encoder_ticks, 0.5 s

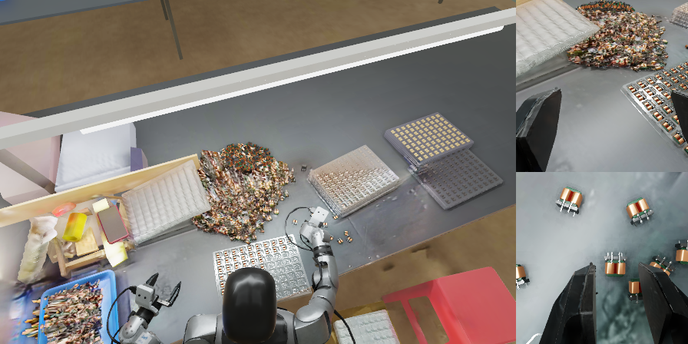R joints -54 -29 12 40 82 43 -58, 391 -240 39, 42 -30 -86, -56 -83 2, 29. L joints 17 18 76 -38 -23 48 -80, 159 285 182, 90 -35 -25, -34 -94 9, 80. Camera -87 -10 1133, 57 0 -82, -1 -100 -1
1439,1715,2187,2500,2982,2536,1390,29,2242,2254,2913,1613,1791,2590,1138,80

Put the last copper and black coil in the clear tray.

1413,1739,2184,2565,2963,2487,1390,29,2242,2254,2913,1613,1791,2590,1138,80
